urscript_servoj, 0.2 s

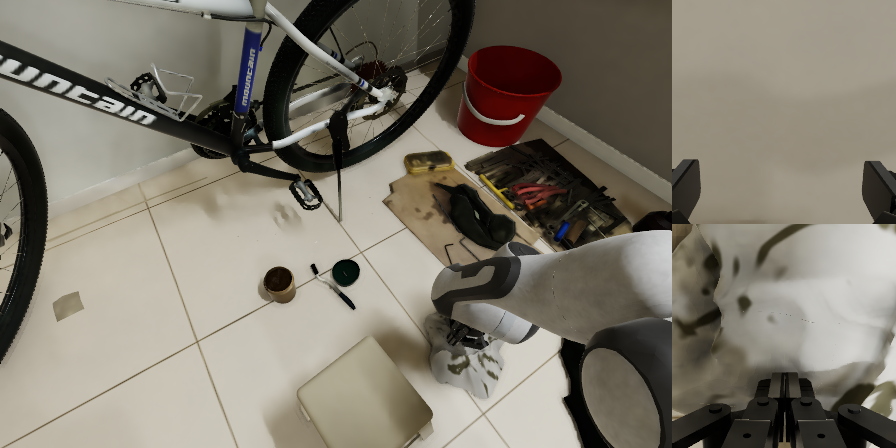R joints -2 5 -26 -158 26 151 -7, 299 -454 40, -7 23 -97, -100 -1 7, 1. L joints 0 -40 0 -154 0 113 46, 330 306 303, -1 0 -100, -100 0 1, 85. Camera 207 -72 903, 50 -28 -82, -48 -87 0
servoj([-0.0388, 0.0957, -0.4550, -2.7634, 0.4575, 2.6281, -0.1304]) # right
rq_move(251) # right
servoj([0.0041, -0.7025, -0.0008, -2.6891, -0.0011, 1.9791, 0.7952]) # left
rq_move(0) # left

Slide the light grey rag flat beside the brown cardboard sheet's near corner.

servoj([0.0038, 0.2331, -0.3906, -2.6479, 0.5108, 2.6144, -0.0568]) # right
rq_move(255) # right
